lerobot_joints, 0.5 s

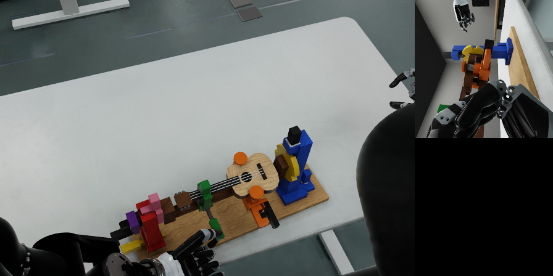R joints 15 -73 39 96 -42 -27 20, 440 -320 205, 43 90 -8, 89 -41 21, 33, tips -46 122 179, -51 176 197, -52 124 145, -72 130 134, -91 136 124. L joints -84 33 46 -108 -67 -10 -8, 300 66 85, 62 -78 7, 3 -6 -100, 14, tips 52 117 185, 55 168 195, 55 125 144, 76 130 135, 96 133 126. Camera -14 172 858, 56 -15 -82, -26 -97 0
{"right_j1.pos": 14.9, "right_j2.pos": -72.9, "right_j3.pos": 38.8, "right_j4.pos": 95.8, "right_j5.pos": -42.2, "right_j6.pos": -26.8, "right_j7.pos": 19.8, "right_grip.pos": 36, "right_thumb_x.pos": -46.3, "right_thumb_y.pos": 121.7, "right_thumb_z.pos": 179.0, "right_index_x.pos": -51.0, "right_index_y.pos": 176.5, "right_index_z.pos": 196.6, "right_middle_x.pos": -52.4, "right_middle_y.pos": 124.5, "right_middle_z.pos": 144.9, "right_ring_x.pos": -71.6, "right_ring_y.pos": 130.1, "right_ring_z.pos": 133.8, "right_little_x.pos": -90.9, "right_little_y.pos": 136.1, "right_little_z.pos": 123.7, "left_j1.pos": -84.0, "left_j2.pos": 32.6, "left_j3.pos": 45.6, "left_j4.pos": -108.4, "left_j5.pos": -67.2, "left_j6.pos": -9.6, "left_j7.pos": -8.0, "left_grip.pos": 15, "left_thumb_x.pos": 52.1, "left_thumb_y.pos": 116.7, "left_thumb_z.pos": 184.8, "left_index_x.pos": 54.9, "left_index_y.pos": 168.1, "left_index_z.pos": 195.5, "left_middle_x.pos": 55.1, "left_middle_y.pos": 125.0, "left_middle_z.pos": 144.0, "left_ring_x.pos": 75.9, "left_ring_y.pos": 129.7, "left_ring_z.pos": 135.3, "left_little_x.pos": 96.2, "left_little_y.pos": 133.3, "left_little_z.pos": 126.4}

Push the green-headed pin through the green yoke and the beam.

{"right_j1.pos": 14.9, "right_j2.pos": -72.9, "right_j3.pos": 38.8, "right_j4.pos": 95.8, "right_j5.pos": -42.2, "right_j6.pos": -26.8, "right_j7.pos": 19.8, "right_grip.pos": 41, "right_thumb_x.pos": -46.2, "right_thumb_y.pos": 122.5, "right_thumb_z.pos": 178.7, "right_index_x.pos": -51.0, "right_index_y.pos": 176.1, "right_index_z.pos": 196.6, "right_middle_x.pos": -52.4, "right_middle_y.pos": 124.5, "right_middle_z.pos": 144.9, "right_ring_x.pos": -71.6, "right_ring_y.pos": 130.1, "right_ring_z.pos": 133.8, "right_little_x.pos": -90.9, "right_little_y.pos": 136.1, "right_little_z.pos": 123.7, "left_j1.pos": -84.6, "left_j2.pos": 32.6, "left_j3.pos": 45.2, "left_j4.pos": -106.3, "left_j5.pos": -68.2, "left_j6.pos": -9.9, "left_j7.pos": -5.7, "left_grip.pos": 0, "left_thumb_x.pos": 52.1, "left_thumb_y.pos": 116.6, "left_thumb_z.pos": 184.8, "left_index_x.pos": 54.9, "left_index_y.pos": 167.9, "left_index_z.pos": 195.4, "left_middle_x.pos": 55.0, "left_middle_y.pos": 125.0, "left_middle_z.pos": 144.0, "left_ring_x.pos": 75.9, "left_ring_y.pos": 129.7, "left_ring_z.pos": 135.3, "left_little_x.pos": 96.2, "left_little_y.pos": 133.3, "left_little_z.pos": 126.4}
